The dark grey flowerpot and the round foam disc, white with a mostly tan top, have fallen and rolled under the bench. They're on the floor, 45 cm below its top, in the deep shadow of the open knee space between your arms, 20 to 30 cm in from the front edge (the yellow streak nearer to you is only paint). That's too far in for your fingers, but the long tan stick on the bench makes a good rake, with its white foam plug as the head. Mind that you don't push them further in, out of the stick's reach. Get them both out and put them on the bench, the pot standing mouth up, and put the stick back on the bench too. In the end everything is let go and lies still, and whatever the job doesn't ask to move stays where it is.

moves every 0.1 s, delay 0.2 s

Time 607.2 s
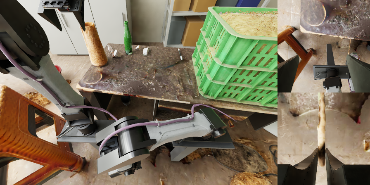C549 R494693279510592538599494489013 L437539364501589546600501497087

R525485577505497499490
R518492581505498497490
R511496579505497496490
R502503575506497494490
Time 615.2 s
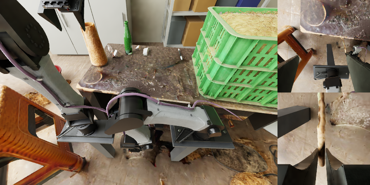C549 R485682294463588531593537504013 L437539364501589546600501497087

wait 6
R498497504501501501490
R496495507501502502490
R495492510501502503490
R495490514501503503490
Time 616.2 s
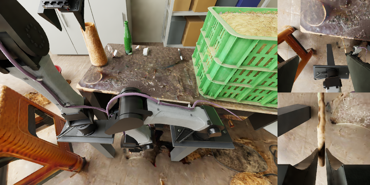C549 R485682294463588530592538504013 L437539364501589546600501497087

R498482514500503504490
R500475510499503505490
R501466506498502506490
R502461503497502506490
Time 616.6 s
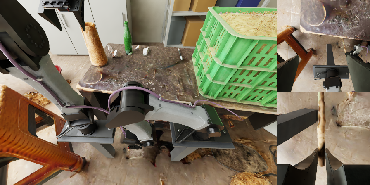C549 R483678297460586532591542501013 L437539364501589546600501497087

R512457493497498499490
R520455485497493493490
R526455482498489489490
R526457481500484488490
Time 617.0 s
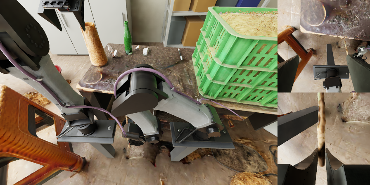C549 R486663297458586530589545499013 L437539364501589546600501497087

R524459488501482488490
R522460494502480489490
R515459503502478490490
R512459510501476490490
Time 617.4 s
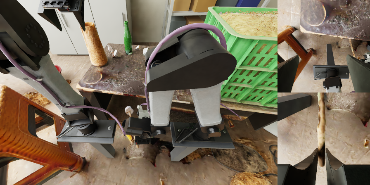C549 R497647293468592524595530511013 L437539364501589546600501497087

R508459517500473490490
R498457519498469493490
R494457520495466495490
R496459520492465495490
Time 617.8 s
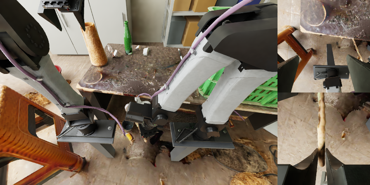C549 R505634296478596518594516531013 L437539364501589546600501497087

R496463520490464497490
R495464520488463500490
R493465521487463505490
R492466522486464508490
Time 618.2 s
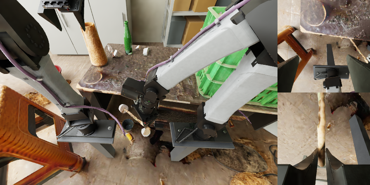C549 R507621304484599503583512554013 L437539364501589546600501497087

R490469524486464511490
R489471526486465514490
R487472530488466519490
R484471533490467523490
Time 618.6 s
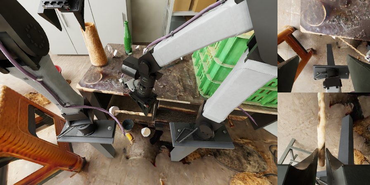C549 R507610313481597486563523574013 L437539364501589546600501497087

R482471538493469527490
R481472541496470530490
R483476545499471532490
R484478548502472533490
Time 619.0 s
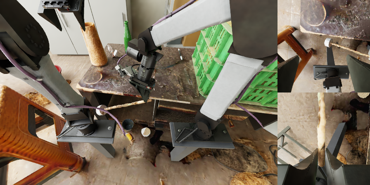C549 R506600325470591471535538585013 L437539364501589546600501497087

R487484554506474532490
R489487560509475532490
R495493567511478529490
R499498572513481526490
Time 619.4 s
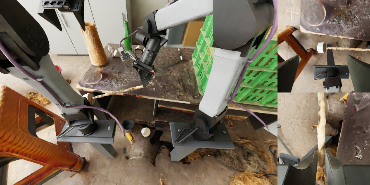C549 R505593342454582466504540592013 L437539364501589546600501497087

R503506575515485523490
R506510575516488520490
R510517572515491517490
R513522570514492515490
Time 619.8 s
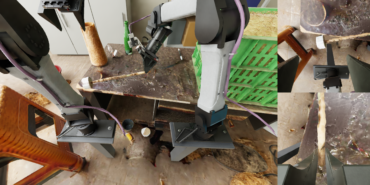C549 R508593366442576471483523596013 L437539364501589546600501497087

R511531557512494512490
R509538545509495510490
R501538526505496508490
R495536513501497507490
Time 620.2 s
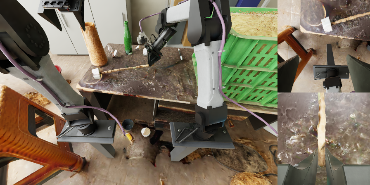C549 R514600388436575480476505597013 L437539364501589546600501497087

R493529503498498506490
R494528496495499505490
R495524493493500505490
R495520493492500504490
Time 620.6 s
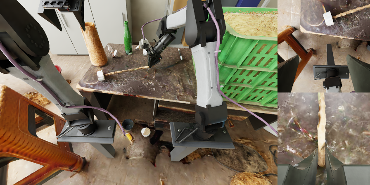C549 R515607395435574485473496596013 L437539364501589546600501497087

R495517493493500504490
R496516494493500504490
R496515494493500504490
R496515494494501504490
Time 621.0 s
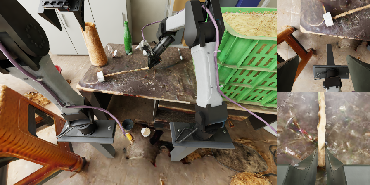C549 R515609394434574484472496596013 L437539364501589546600501497087

R497511497495501503490
R499505497497501501490
R500503499
hold
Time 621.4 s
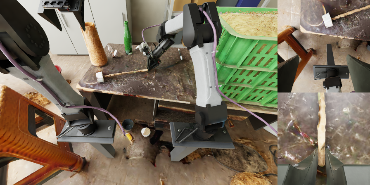C549 R514612393433571481472499596013 L437539364501589546600501497087

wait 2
R501500500499500500528
R501500500499500500528
R500500501500500500522
R500498501
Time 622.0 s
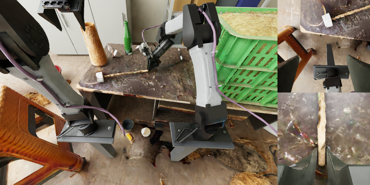C549 R514613393432571480472500596028 L437539364501589546600501497087

R499497502
R499497501
R499497502
R499485501
R499472502
R497460490498501496500
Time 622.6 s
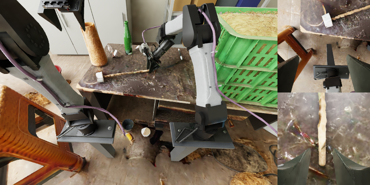C549 R514613393432571480473501596040 L437539364501589546600501497087

R494452479496502493500
R491453459493505486500
R485454446492506481500
R486465430489508477500
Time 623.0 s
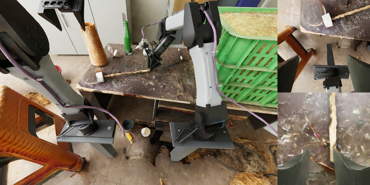C549 R514606387435571474475512596040 L437539364501589546600501497087

R491480422486510474500
R498491421486512472500
R501495422489513471500
R503498424492513472500
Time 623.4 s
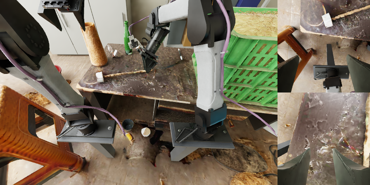C549 R508596365450580466482529594040 L437539364501589546600501497087

R504501426495514473500
R507509428497514474500
R509515429498515474500
R513526432499515475500
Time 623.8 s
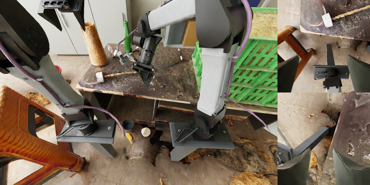C549 R507597339470586459500543590040 L437539364501589546600501497087

R515533436501515475500
R519543444503516475500
R521548451505515475500
R525554460506515476500
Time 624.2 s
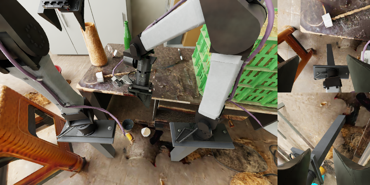C549 R509607317487590458519543588040 L437539364501589546600501497087

R529561466506514476500
R532568474508511477500
R532570481509507480500
R525570492512500487500
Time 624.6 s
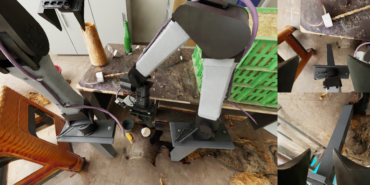C549 R513626304501593463536534587040 L437539364501589546600501497087

R521571500513495492500
R511569509514488498500
R505567516515483502500
R492561524517479507500
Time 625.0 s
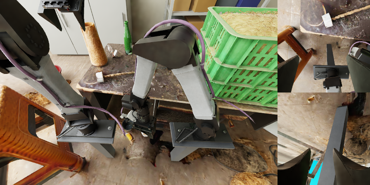C549 R516651301508596472539523589040 L437539364501589546600501497087

R479556533518475511500
R466549539520473513500
R461544542521473514500
R457539543522473513500
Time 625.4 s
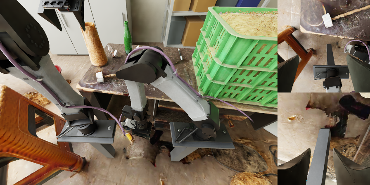C549 R511673308499599487521513597040 L437539364501589546600501497087

R455535543523474511500
R454533542523476509500
R453532540522477508500
R464534531518483504500
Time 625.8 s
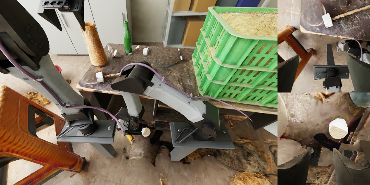C549 R494688321481598504496495600040 L437539364501589546600501497087

R475536523513488501500
R487531515509493499500
R493525510506496499500
R498513507505497499500
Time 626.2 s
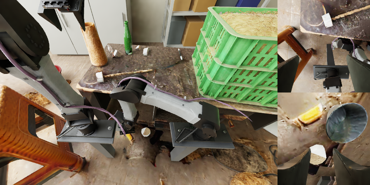C549 R481701330472595514482481597040 L437539364501589546600501497087

R500504505505498499500
R502500504504499498500
R502499504504500498500
R502499504504500498500
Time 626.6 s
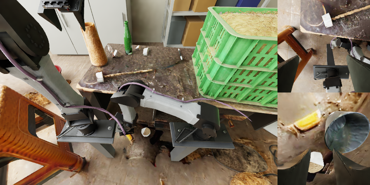C549 R479706331472595514480479596040 L437539364501589546600501497087

R504500503504500498500
R504500502503499498500
R503500500
R502500499
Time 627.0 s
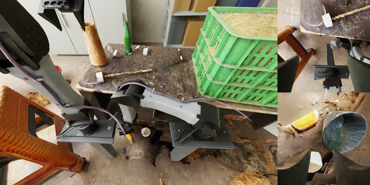C549 R479705332472595516480477595040 L437539364501589546600501497087

R502500498
R502501499
R502501499
R502501499
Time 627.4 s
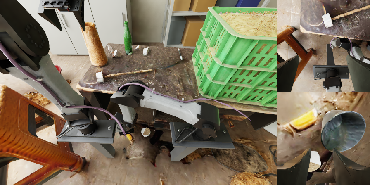C549 R479705332473595518479476595040 L437539364501589546600501497087

R502501499
R502500499
R502500499
R502500499
R502500499
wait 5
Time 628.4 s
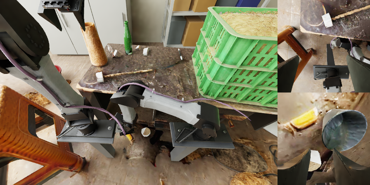C549 R480705332473595518478476595040 L437539364501589546600501497087

R497507502
R495514504
R493518505
R491516506
R489512507
R489506507501501503500
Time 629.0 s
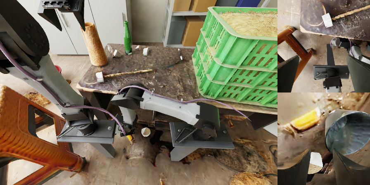C549 R481710332475595517478477595040 L437539364501589546600501497087

R489505507501501503500
R490506506
R490507507
R491507507
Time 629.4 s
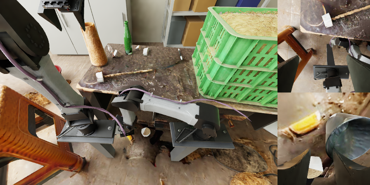C549 R479713332475595517478477595040 L437539364501589546600501497087

R491507507
R492504507
R492502506
R493500506
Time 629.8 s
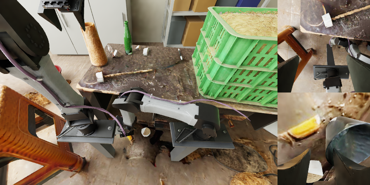C549 R479716332474595517478477595040 L437539364501589546600501497087

R493500506
R493500506
R493500506
R495499505
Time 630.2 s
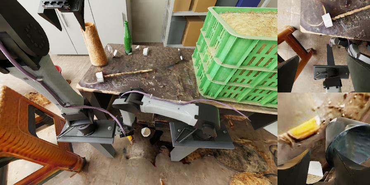C549 R478716332474595517478477595040 L437539364501589546600501497087

R498499503
R499500502
hold
hold
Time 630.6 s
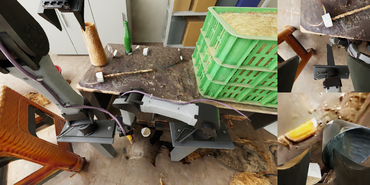C549 R477716334473595518479476595040 L437539364501589546600501497087

hold
hold
hold
R500500499500499500460
R500500499500499500460
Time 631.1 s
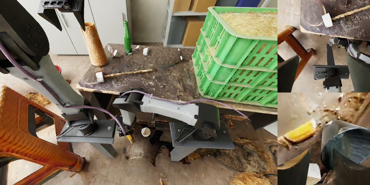C549 R477716334473595518479476595040 L437539364501589546600501497087

R500500499500500500481
R500500499500500500495
R500500499500500500495
R500500500500500500495
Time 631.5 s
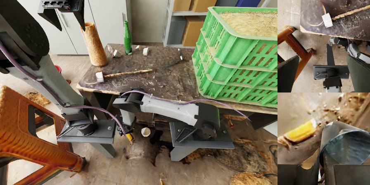C549 R477716334473595518479476595006 L437539364501589546600501497087

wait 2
R500488497
R500476495
R502456493499502501495
R496438495499505504495
R495427495499512508495
